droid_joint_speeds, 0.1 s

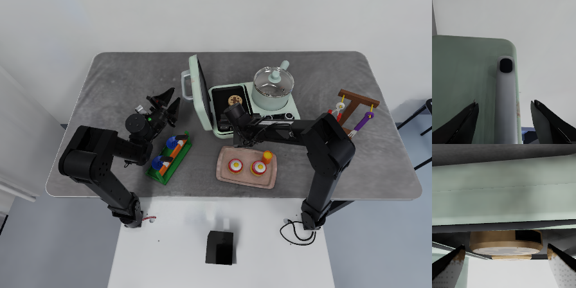R joints 41 103 58 -3 27 -151, 388 -68 66, 74 1 -67, -2 100 -1, 75. L joints -12 92 22 81 20 -104, 381 167 204, 86 -49 15, -3 26 97, 48. Camera -177 5 860, 49 2 -87, 2 -100 -1

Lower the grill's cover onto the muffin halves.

[-0.01, -0.01, -0.01, 0.00, -0.04, -0.01, 0.11, 0.01, 0.02, 0.00, 0.01, 0.01, 0.00, 0.48]
